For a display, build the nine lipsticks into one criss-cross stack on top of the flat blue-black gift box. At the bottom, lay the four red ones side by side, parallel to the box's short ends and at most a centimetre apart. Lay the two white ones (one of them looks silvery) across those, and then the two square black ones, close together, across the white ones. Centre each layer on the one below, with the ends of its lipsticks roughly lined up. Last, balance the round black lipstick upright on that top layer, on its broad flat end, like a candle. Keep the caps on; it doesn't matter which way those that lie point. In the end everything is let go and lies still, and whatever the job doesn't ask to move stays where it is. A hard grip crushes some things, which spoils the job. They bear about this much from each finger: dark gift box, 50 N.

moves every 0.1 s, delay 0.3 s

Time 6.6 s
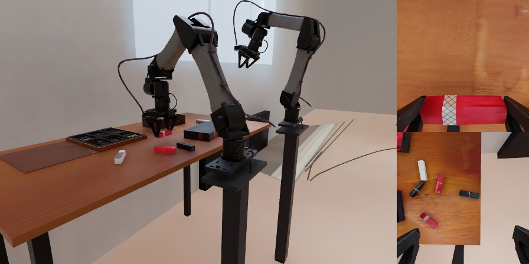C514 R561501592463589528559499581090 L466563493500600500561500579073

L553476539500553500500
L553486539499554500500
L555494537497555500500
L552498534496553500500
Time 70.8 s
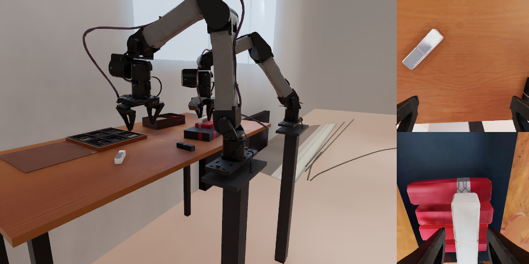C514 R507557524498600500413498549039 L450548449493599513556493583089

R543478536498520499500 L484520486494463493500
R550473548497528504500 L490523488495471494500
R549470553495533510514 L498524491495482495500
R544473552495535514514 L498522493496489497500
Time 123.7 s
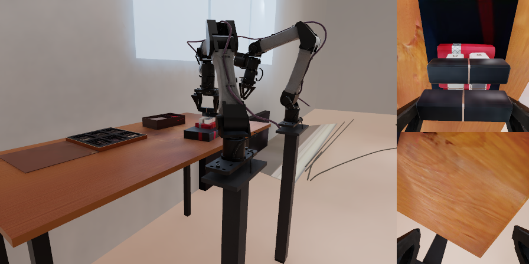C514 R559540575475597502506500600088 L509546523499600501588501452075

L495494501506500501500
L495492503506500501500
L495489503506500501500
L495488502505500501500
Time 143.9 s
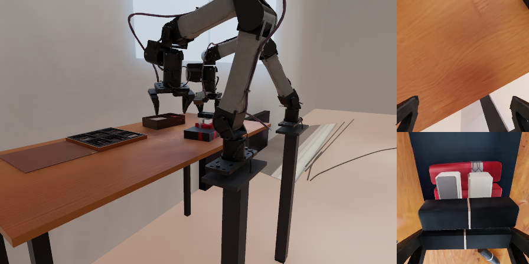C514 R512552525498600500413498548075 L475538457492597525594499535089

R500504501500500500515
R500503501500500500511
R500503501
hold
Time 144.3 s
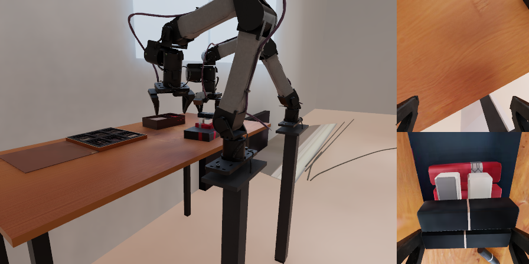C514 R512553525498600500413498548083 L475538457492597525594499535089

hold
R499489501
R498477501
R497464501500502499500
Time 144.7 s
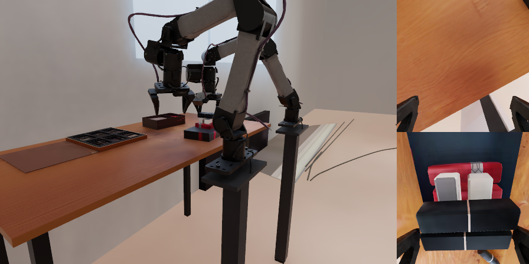C514 R512553525498600500413498548089 L475538457492597525594499535089

R497457502500503499500
R504469511499516494500
R511484521499528489500
R515497530498542485500
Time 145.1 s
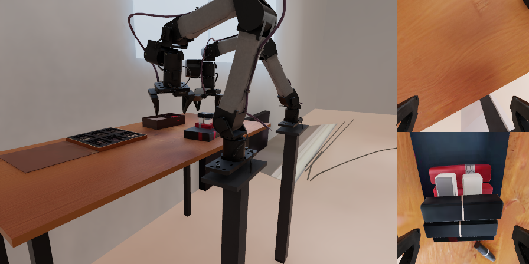C514 R510547525496600499413496549089 L475538457492597525594499535089

R515502536497552484500
R514501535496557485493
R513499531495559485493
R512499528495559486487
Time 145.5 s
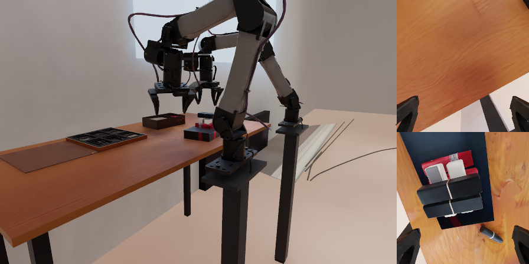C514 R510542530502600500428501570089 L475538457492597525594499535089

R511500527495560486491
R511501527495560485487
R510502527494560486491
R509503527494560486485
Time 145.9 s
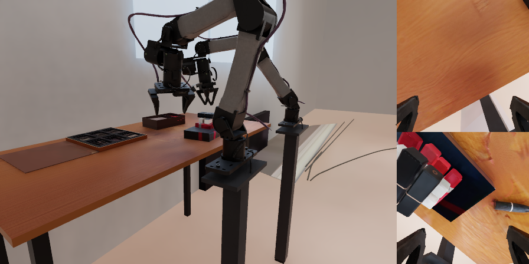C514 R513543542513599493478510597076 L475538457492597525594499535089

R509505526495560486489
R510510525494560485492
R510515525494560484500
R506520525494558485500
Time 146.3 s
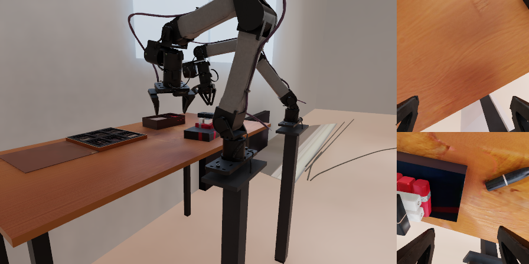C514 R515545552516597481538512592057 L475538457492597525594499535089

R502522525495556487500
R500529518496546490500
R498534512497536493500
R496530504498523497500
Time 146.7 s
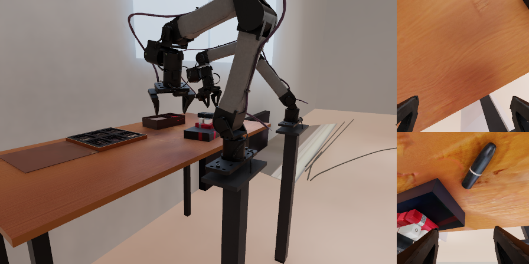C514 R519550561515593468583505555052 L475538457492597525594499535089

R493524500498513500500
R493513499498507501500
R494506500498504502500
R497502500498503501500
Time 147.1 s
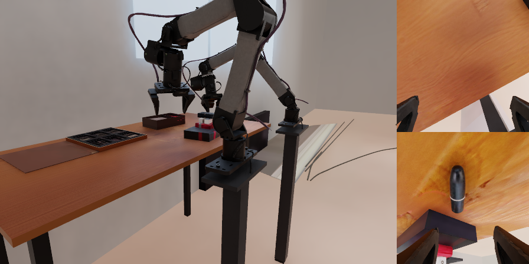C514 R521560565512592462597497524052 L475538457492597525594499535089

hold
hold
hold
hold
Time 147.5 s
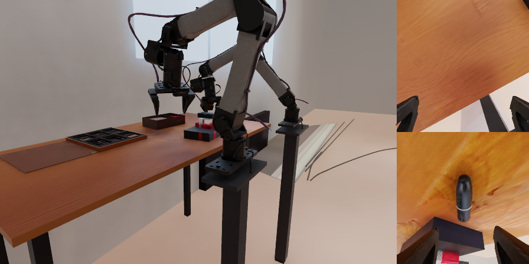C514 R519562565509592462598499521052 L475538457492597525594499535089

R501500498
R501500498
R502500499
R502500499
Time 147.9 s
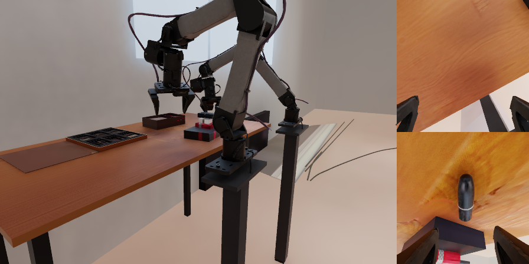C514 R518562565508592461598500520052 L475538457492597525594499535089

R502500499
R502501499
R502501500
R502500500
hold
R502501499
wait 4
R501506498
R500513497
R500518497
R498521498
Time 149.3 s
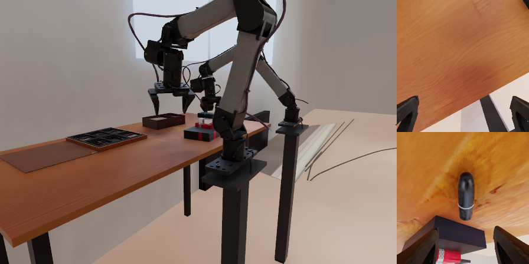C514 R519562565508591460598500519052 L475538457492597525594499535089

R496520498
R495518498
R495514500
R495510501
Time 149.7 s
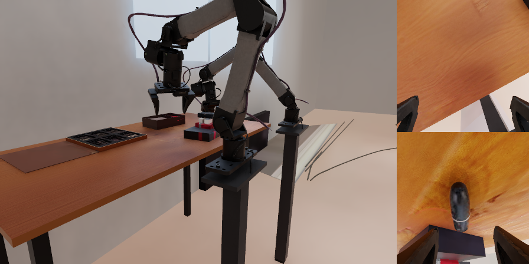C514 R520567564510591459598497519052 L475538457492597525594499535089

R495506501
R496503500
R498501499
R498501499
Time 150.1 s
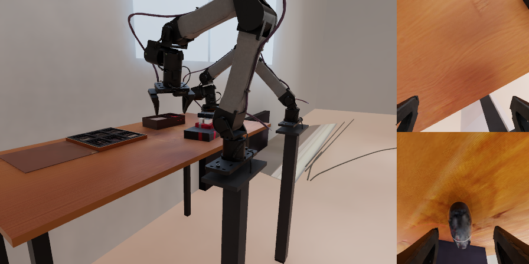C514 R520572564509591459598498518052 L475538457492597525594499535089

hold
R498500500
R498500500
R498500499
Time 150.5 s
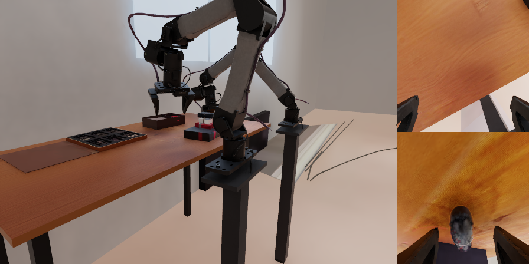C514 R520572564509591460598498518052 L475538457492597525594499535089

R498500499
R498500499
R498500500
R498500499
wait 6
R499499499500500500460
R499499500500500500460
R500499501500500500479
R500499501500500500493
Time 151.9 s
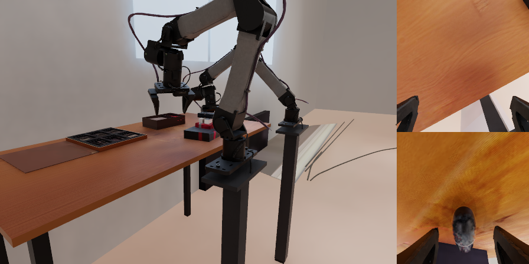C514 R519572564509591460598499519043 L475538457492597525594499535089

R500499501500500500493
R500499501500500500493
R500488501
R500476501500500500504
R499453497504498503500
R497432494509496507490
R496425488517491514490
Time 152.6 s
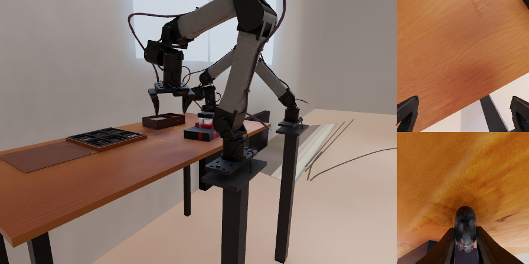C514 R519572564509591460598499519019 L475538457492597525594499535089

R494425486523488519504
R496439485527487521500
R497456487528487521500
R493468491530488522490
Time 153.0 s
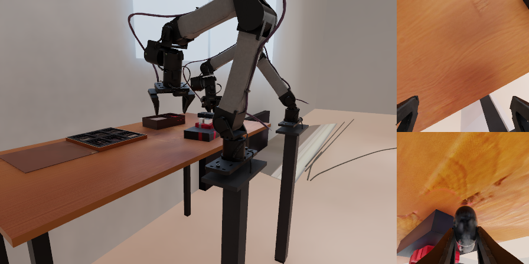C514 R518558560505594467597504525019 L475538457492597525594499535089

R488470494531488525490
R483468494532488528504
R480466494532488530500
R478465494532488531500
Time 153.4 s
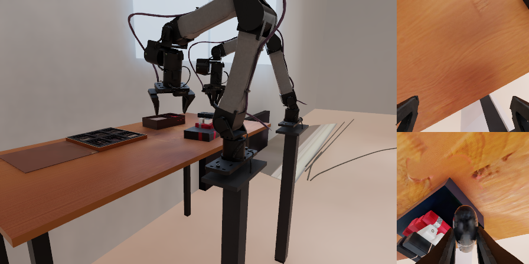C514 R520546551492599489589512544019 L475538457492597525594499535089

R477464494532488532490
R476463493532488532490
R475461492531488533504
R474459490531488534500
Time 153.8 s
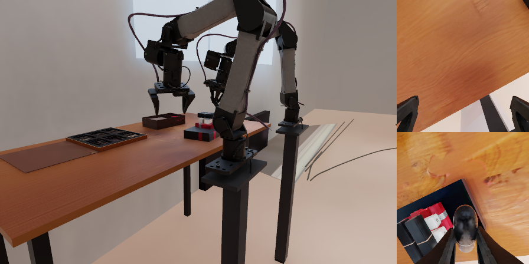C514 R520542543472595512577515562019 L475538457492597525594499535089

R475458488530488535500
R475456485529489535500
R475453482528490536490
R475452478523492533490
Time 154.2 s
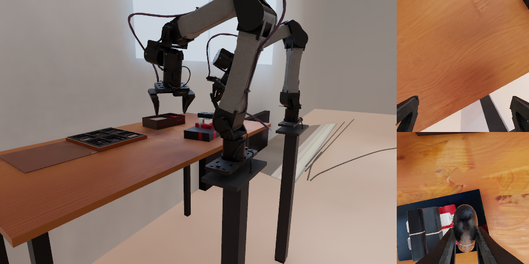C514 R518539536449581528560510580019 L475538457492597525594499535089

R477452475519495531504
R479464482512500525500
R483482490506503519500
R489497501503505513500
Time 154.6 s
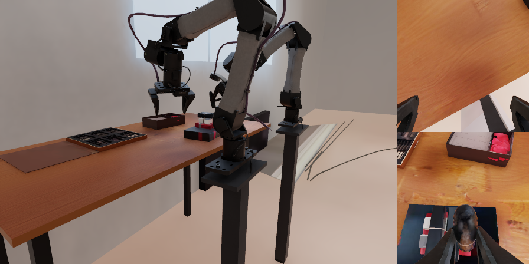C514 R514537527428560534542499591019 L475538457492597525594499535089

R492500505502505511490
R492491504500505511490
R492483502499504511504
R492479502499504511500
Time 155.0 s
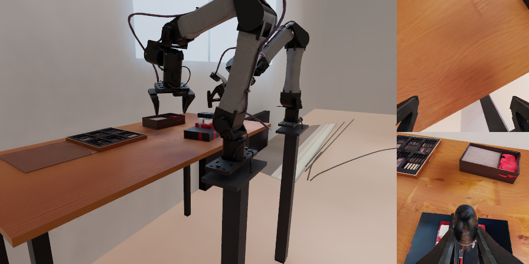C514 R511537523421550536539496592019 L475538457492597525594499535089

R493480502499504510500
R494481503500504509500
R494482503500504509500
R494482503500504509500
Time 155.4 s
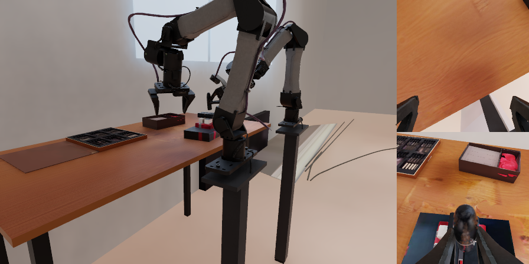C514 R511538523420548537540496592019 L475538457492597525594499535089

R494482503499503509500
R495483503500503508500
R495483503500503508500
R495484503500503508500
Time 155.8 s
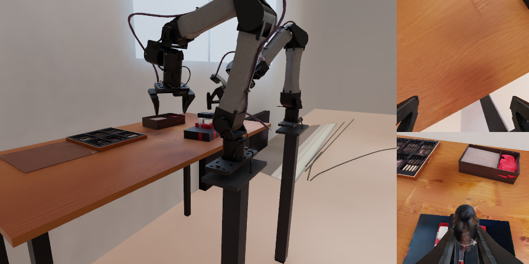C514 R511538523420548537540496592019 L475538457492597525594499535089

R495484503499503508500
R495484503499504508500
R495484503499504508500
R495484503499504508500
R495484503500503508500
R495484503500503508500
R495484503499504508500
R495484503499504508500
R496484504499504507500
R496484503500503507500
R496484503500503507500
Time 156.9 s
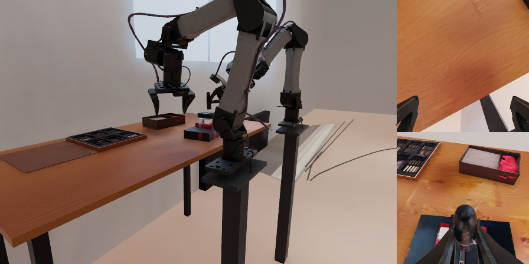C514 R510538523420547537540496592019 L475538457492597525594499535089

R495484503500504507500
R496484503499504508500
R496484503499504508500
R495484504500504507500
R495484504500504507500
R495484504500504507500
R495484504500504507500
R495484504500504507500
R495485503499503507500
R496486501499502506500
R496489500498501505500
R497491500499501504500
R497491499499500504500
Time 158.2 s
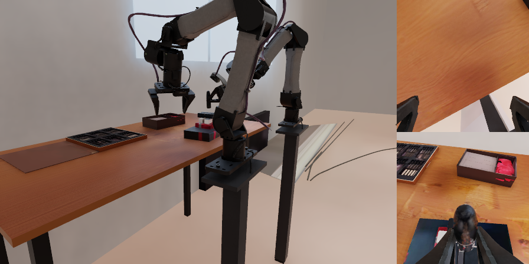C514 R510536524420545539542497591019 L475538457492597525594499535089

R498492499499500503500
R498493499499500503500
R499493500
R499494500
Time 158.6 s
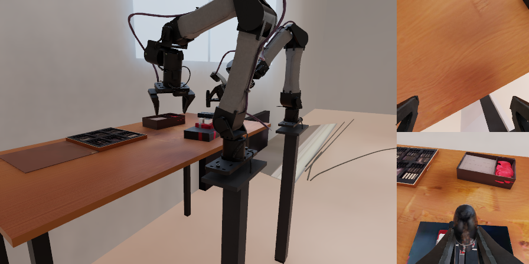C514 R510536524419544539543498590019 L475538457492597525594499535089

R502493503
R505492507499501503500
R509493514
R512493519499501503500
R512496521499500503500
R510499520499500503500
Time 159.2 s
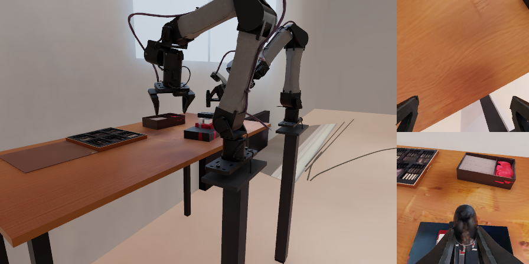C514 R510536524419543539543498590019 L475538457492597525594499535089

R506507514498499502500
R502512507498498502500
R499515502497497503500
R497517499497497503500
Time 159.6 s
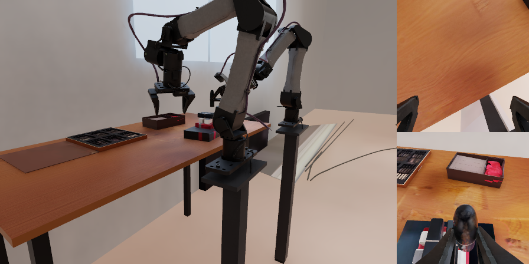C514 R515537530420542542545497589019 L475538457492597525594499535089

R496516498497498502500
R496513498497498502500
R496505498497498502500
R497502499497498502500
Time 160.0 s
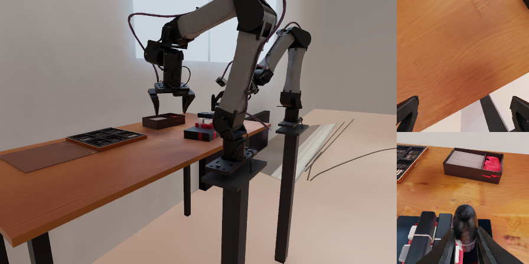C514 R516542532419542541544497590019 L475538457492597525594499535089

R498501499498498501500
R498502500
R499503500
R499503500
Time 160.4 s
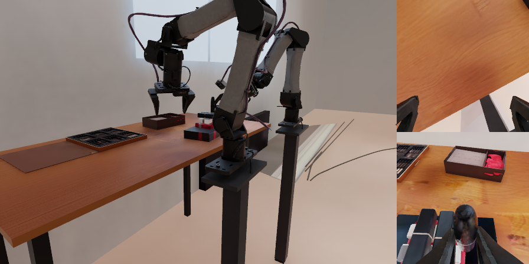C514 R515544531418541541544498590019 L475538457492597525594499535089

R500504500
R500504501
R500504501
R500504500
R499503500
R499503501
R499504500
R499503500
R499503500
R499503500
R499503500
R499503500
R499503500
R499503500
R500503500
R500503500
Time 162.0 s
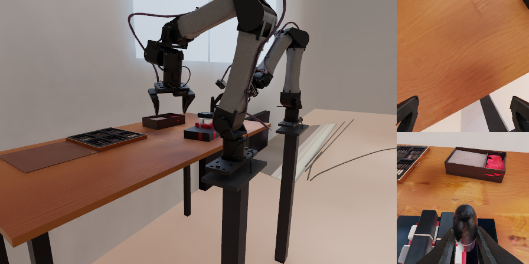C514 R515544531418541541544499590019 L475538457492597525594499535089

hold
hold
hold
hold
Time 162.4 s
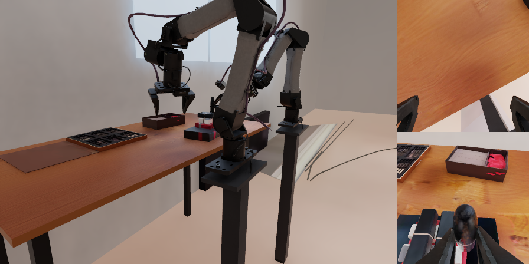C514 R515544531418541539543499590019 L475538457492597525594499535089

R499499499
R498498496
R497497495
R495497493
R494495493
R493494493
R494493493
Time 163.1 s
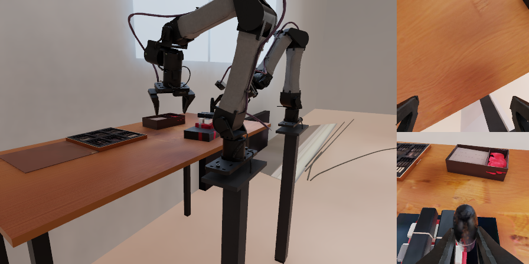C514 R515545531418542539543499590019 L475538457492597525594499535089

R495494493
R496495493
R497495493
R497494494
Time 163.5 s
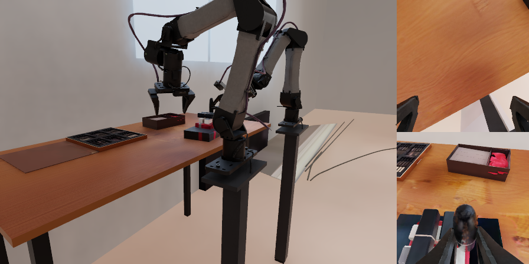C514 R514545531418542539543499590019 L475538457492597525594499535089

R497493494
R497493495
R498493495
R498493495
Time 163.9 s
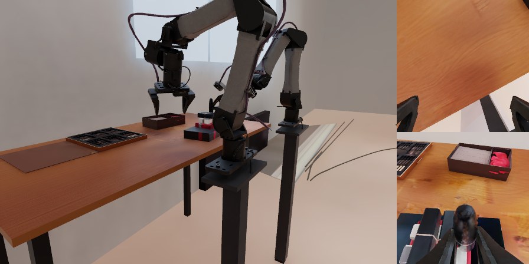C514 R513546530418542539542498591019 L475538457492597525594499535089

R498493495
R498493495
R498493495
R498493495
R498494497
R499496500
R500498501
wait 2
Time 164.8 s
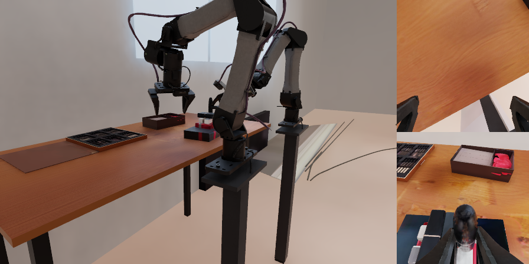C514 R513544529418542539542499591019 L475538457492597525594499535089

hold
hold
hold
hold
hold
